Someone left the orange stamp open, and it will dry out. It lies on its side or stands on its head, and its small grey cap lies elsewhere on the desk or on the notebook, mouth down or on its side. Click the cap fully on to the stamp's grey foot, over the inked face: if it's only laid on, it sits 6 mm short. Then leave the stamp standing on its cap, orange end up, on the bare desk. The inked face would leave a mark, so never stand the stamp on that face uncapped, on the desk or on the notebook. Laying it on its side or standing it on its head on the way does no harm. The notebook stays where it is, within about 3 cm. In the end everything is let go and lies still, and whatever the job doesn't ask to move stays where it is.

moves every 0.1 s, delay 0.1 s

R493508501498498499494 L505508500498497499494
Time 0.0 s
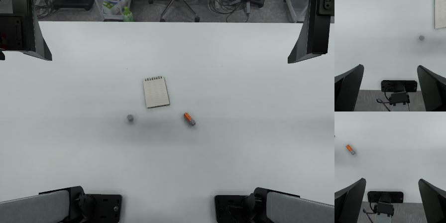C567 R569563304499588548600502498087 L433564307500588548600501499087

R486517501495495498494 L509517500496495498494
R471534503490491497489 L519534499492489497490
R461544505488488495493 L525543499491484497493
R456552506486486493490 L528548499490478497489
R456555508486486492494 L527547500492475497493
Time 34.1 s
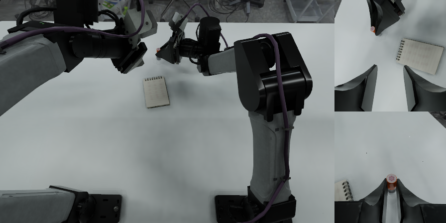C567 R491625364406512531531503595014 L481599337561560551544528415042

hold
R500504500
R500509500
R500513500
R500516500
R500514501
R500509502
R500503502504500501490
R499502502504500501490
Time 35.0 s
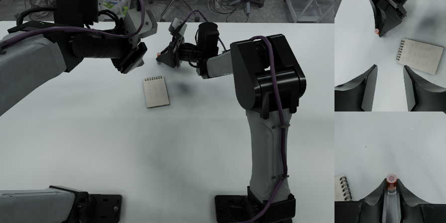C567 R491631364406514530531506595014 L481599337561560551544528415042

R499502502504500501490
R500502502503500501490
R500502501503500501537
R500502501502500501537
R499502501502500501530
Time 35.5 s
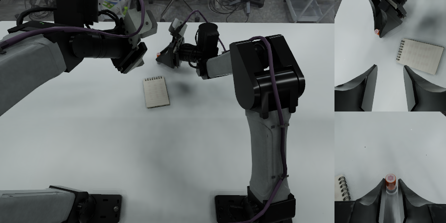C567 R491631364406513531531505595034 L481599337561560551544528415042

hold
hold
hold
R500498500
hold
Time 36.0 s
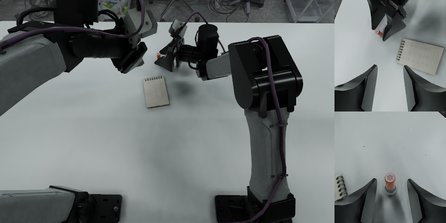C567 R491631364406512531531503595050 L481599337561560551544528415042

hold
hold
hold
R503498498
R505496497
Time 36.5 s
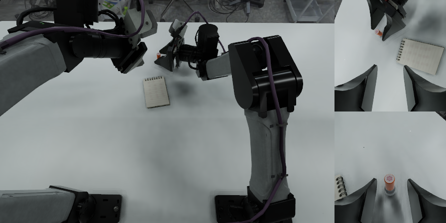C567 R491631364406511531531502595050 L481599337561560551544528415042

R511489495
R518482492
R525474490
R526462489
R521454489503497500500
R516457488503496500500
R509470487502496500500
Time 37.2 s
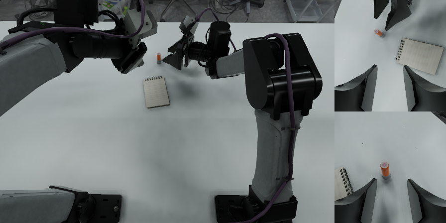C567 R500626364407512534535504594050 L481599337561560551544528415042

R504482487500496500500
R502489488499496500500
R501488489499496500500
R501488490499496500500
R502488490499497500500
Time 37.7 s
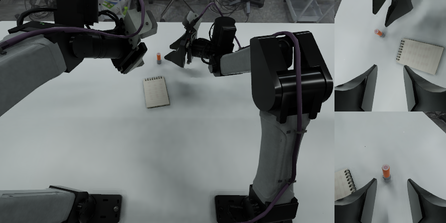C567 R501623363406511533534503594050 L481599337561560551544528415042

R502488492
R502488496
R501492499
hold
R500503500
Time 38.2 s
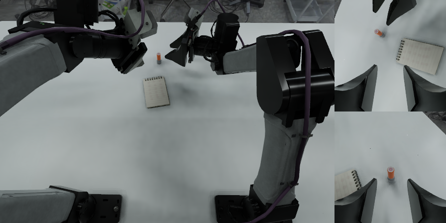C567 R501619361405511531531503595050 L481599337561560551544528415042

R500502500
R500502500
hold
hold
hold
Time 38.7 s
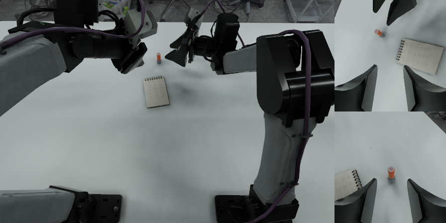C567 R501619361405511531531504595050 L481599337561560551544528415042

hold
hold
hold
hold
hold
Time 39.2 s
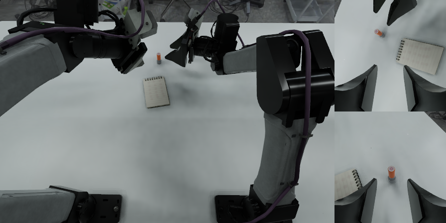C567 R501620360405511531531504595050 L481599337561560551544528415042

hold
hold
hold
hold
hold
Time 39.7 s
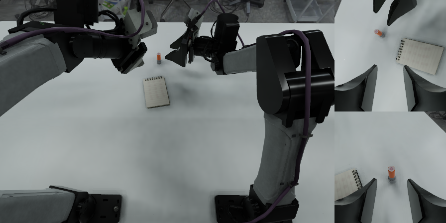C567 R501620360405511531531504595050 L481599337561560551544528415042

done
